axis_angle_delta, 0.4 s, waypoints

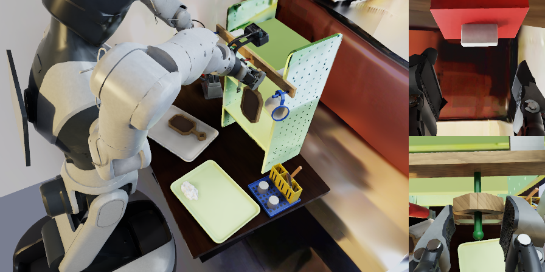R 447 -151 474, 78 4 -63, 4 -100 0, 45. L 584 472 167, 49 10 -86, -20 98 0, 66. Camera -40 -735 1077, 31 57 -76, 88 -47 0

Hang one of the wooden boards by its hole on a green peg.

right position: -0.1 0.0 -0.3; rotation: -0.93 -0.30 0.21 0.3; gripper: 0.5
left position: -0.1 0.0 0.0; rotation: 0.15 0.91 -0.40 0.7; gripper: 6.6
